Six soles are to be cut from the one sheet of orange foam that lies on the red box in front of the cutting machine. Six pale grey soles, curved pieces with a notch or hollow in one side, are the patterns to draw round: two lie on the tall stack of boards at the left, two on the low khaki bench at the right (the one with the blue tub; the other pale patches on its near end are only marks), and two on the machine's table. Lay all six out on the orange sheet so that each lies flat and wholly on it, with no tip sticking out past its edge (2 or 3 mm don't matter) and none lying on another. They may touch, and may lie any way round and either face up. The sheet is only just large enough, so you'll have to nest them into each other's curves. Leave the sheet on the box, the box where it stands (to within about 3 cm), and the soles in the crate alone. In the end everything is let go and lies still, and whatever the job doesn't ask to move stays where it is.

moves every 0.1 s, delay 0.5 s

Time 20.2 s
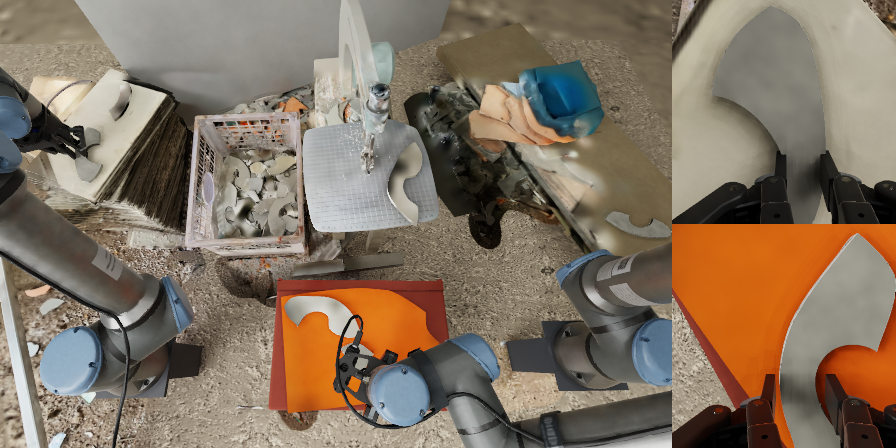C567 R525703236501600500540500592036 L317694385500600500405500468024

R543467546 L544473476500503500490
R546474549499499500500 L548484474500503500490
R548480552 L552493472500503500490
R548480552 L552494472500503500490
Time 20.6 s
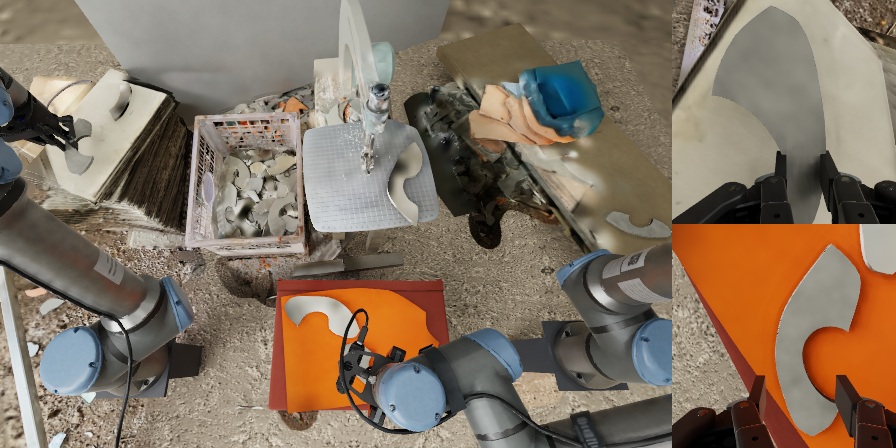C567 R526688237500600500540500592050 L319682384500600500405500468024

R548482553500499501500 L552496472500504500490
R548483554 L552496472500504500490
R546485556500498500500 L552496472500503500490
R546486557 L552495471500503500490
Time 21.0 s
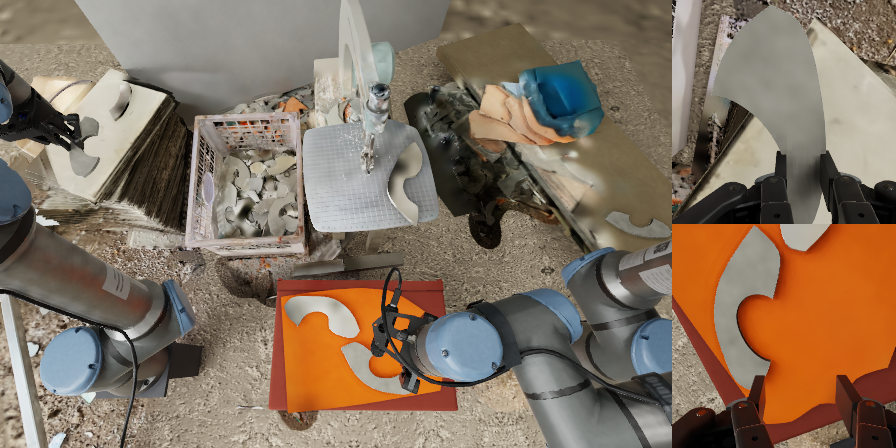C567 R542677253500600500538500592050 L334673375500600500404500471024

R545488558 L552496471501503500490
R545490558500499501500 L552496471500504500490
R543492559 L552497471500503500490
R543494560500498500500 L551496470500503500490
